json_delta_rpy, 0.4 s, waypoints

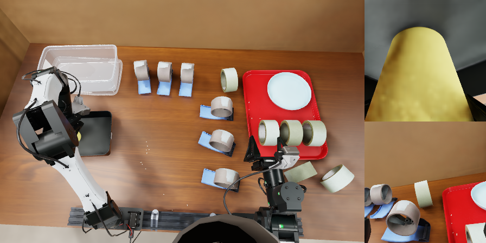R 244 -234 211, 100 9 -2, 8 -97 -22, 93. L 292 467 76, -42 21 -89, -48 -88 2, 75. Camera 0 13 908, 39 2 -92, 5 -100 0

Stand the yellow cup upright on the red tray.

{"right": {"position": {"x": 0.0, "y": 0.0, "z": 0.2}}, "left": {"position": {"x": -2.8, "y": 4.2, "z": -2.2}, "rotation": {"roll": 1.4, "pitch": 1.1, "yaw": -0.6}, "grip": 0.36}}
